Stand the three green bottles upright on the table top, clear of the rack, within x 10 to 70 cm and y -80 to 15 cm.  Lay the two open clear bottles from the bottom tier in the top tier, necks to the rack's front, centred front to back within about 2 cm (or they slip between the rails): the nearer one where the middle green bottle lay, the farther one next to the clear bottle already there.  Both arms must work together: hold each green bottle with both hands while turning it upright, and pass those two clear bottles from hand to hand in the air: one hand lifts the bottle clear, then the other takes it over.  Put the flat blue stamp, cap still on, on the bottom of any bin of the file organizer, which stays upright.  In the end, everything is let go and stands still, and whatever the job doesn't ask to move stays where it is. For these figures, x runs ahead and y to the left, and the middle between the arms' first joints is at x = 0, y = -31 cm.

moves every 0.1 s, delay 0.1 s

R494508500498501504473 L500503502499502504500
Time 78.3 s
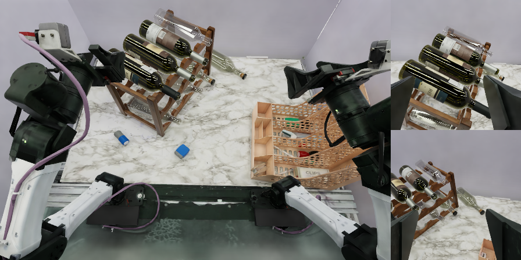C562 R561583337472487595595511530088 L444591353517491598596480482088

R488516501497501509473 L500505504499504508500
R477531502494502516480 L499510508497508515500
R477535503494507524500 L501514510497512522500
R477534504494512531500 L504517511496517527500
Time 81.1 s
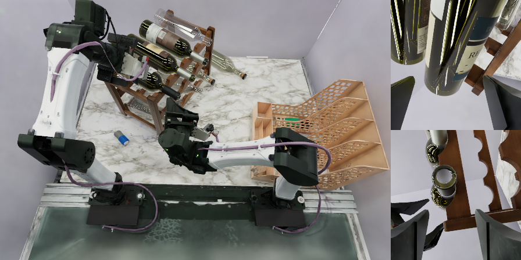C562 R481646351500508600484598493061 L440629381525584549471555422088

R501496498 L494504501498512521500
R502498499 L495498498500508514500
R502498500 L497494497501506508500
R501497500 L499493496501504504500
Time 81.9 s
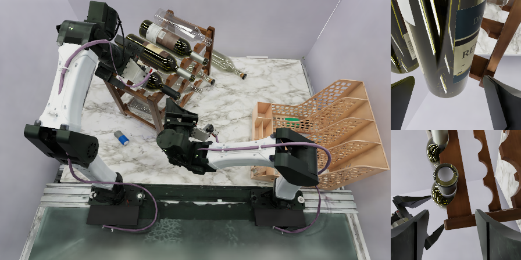C562 R481645350501508600485599493061 L438632382512588545452545425088

R501497500 L502498497
R501497500 L501500498
R501497500
R500497500
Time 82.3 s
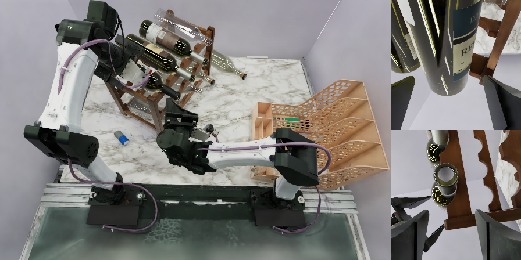C562 R481645350501508600485599493061 L438631381512589545450544426088

hold
hold
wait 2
R498499509501499500500 L504505508502500498500
R496498517501497501500 L509511517503501496500
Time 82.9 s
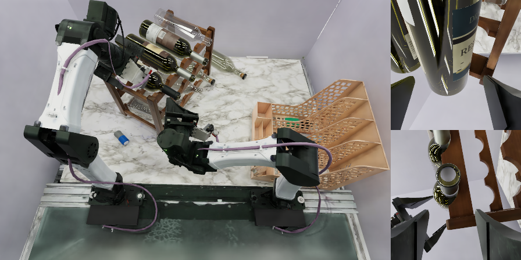C562 R481645350501507600485599493061 L438631381512589545450544426088

R497498527501497501500 L512521522502501495500
R499502535 L514533524500502495500
R502506537500499499500 L513537519497502496500
R502509534499500499500 L512538515496502496500
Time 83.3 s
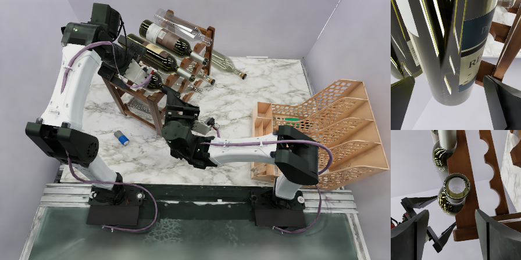C562 R482642357500506600483598494061 L439636386514588546450546427088

R498510522499500499460 L510526510497501497460
R494511513499499499460 L508517506498501497460
R493512507499498499460 L507510504499501497460
R494506506500498501471 L507511502498501498460
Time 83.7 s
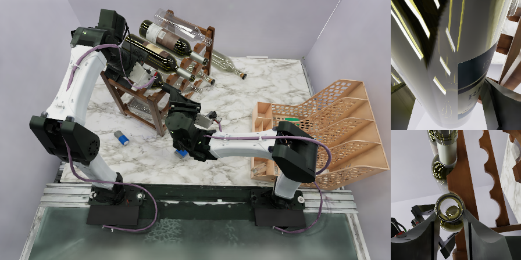C562 R484643362502507600485599493030 L440641388514589544450545426075

R494506506500498501472 L507511502498501498460
R494506506500499501472 L507511502498501498460
R496494505501499499490 L508501501499502496490
R498481504501499496490 L510492500499502493490
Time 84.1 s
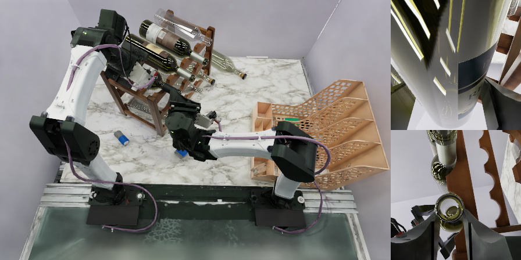C562 R484644363502507600484599494030 L440641388514588544450545426075

R500467501502498494490 L513481499500503491490
R501454498502498492490 L515470497500503489490
R507446493503497491490 L521463493502504487490
R512440489503496491490 L526457488503503486490
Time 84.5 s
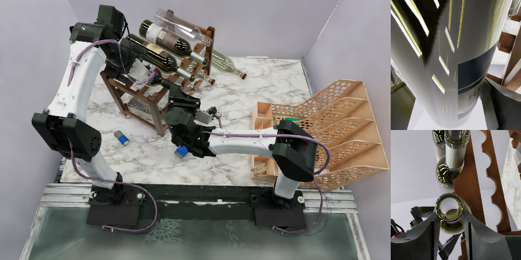C562 R484639365505506600490599494030 L441639390516588544453546425075

R528440484502494490490 L539459477502501484490
R541441481502492489490 L550461470502499483490
R554443478501490487490 L563465465501497481490
R560447476501488487490 L569467460501495480490
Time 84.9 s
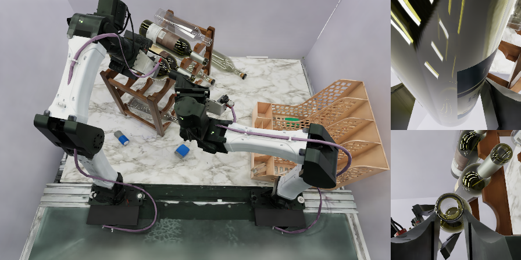C562 R493625362504505600504600495030 L450631388526585545459552425075

R562449477501487489490 L569463457502493479490
R561449477501487491490 L567460455503491479490
R558450478501486490490 L565462455503490477490
R557451480500485488490 L565464456504489476490
